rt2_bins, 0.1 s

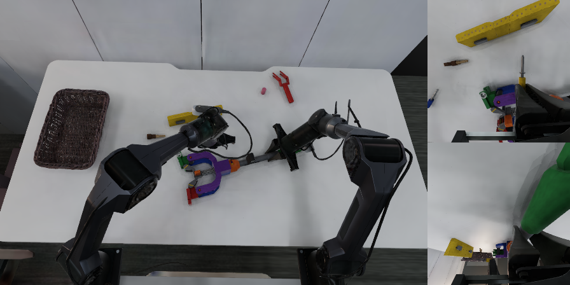R 337 -209 22, -12 51 -85, -96 -26 -2, 21. L 361 14 73, 19 8 -98, -3 -100 -9, 11. Camera -9 15 903, 41 -3 -91, -1 -100 3

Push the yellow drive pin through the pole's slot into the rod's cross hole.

0 128 128 128 128 128 128 255 120 119 128 125 126 132 255
